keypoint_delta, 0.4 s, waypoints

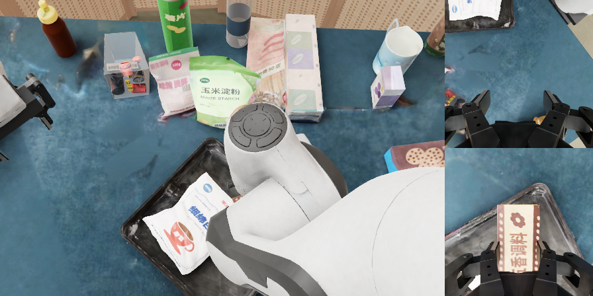R 76 749 226, 11 99 2, 35 -2 -94, 44. L -305 571 275, -1 100 -1, -71 -1 -70, 70. Camera 853, 0 91 41, 100 0 0

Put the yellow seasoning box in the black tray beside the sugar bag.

R449509387503500467486502548 L500500500503500503497500497
